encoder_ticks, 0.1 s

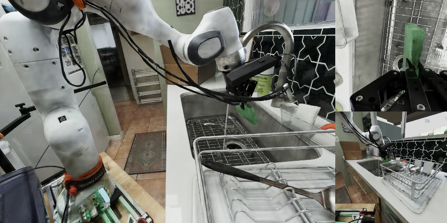R joints -7 1 -27 -123 -1 144 -86, 517 -353 353, 25 -22 -94, -75 58 -33, 6. Camera -52 -550 626, 60 67 -43, 70 -70 -12
1972,2064,1738,646,2037,3691,1073,6

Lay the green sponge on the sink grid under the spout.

1987,2058,1752,591,2018,3746,1124,0
